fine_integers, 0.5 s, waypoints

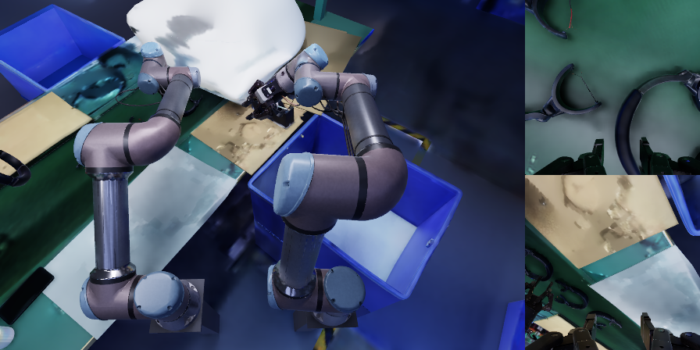R 590 10 286, 0 70 -71, -95 -22 -22, 50. L 837 360 58, 2 -2 -100, 97 -26 3, 40. Camera -146 -21 1048, 52 -2 -85, -3 -100 0
58961,1024,28553,-19805,14366,5936,4955,83683,36047,5816,24673,18996,83,4030

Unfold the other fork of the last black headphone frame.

58945,1029,28503,-19810,14376,5941,4960,79657,32418,15849,24632,18987,173,4007
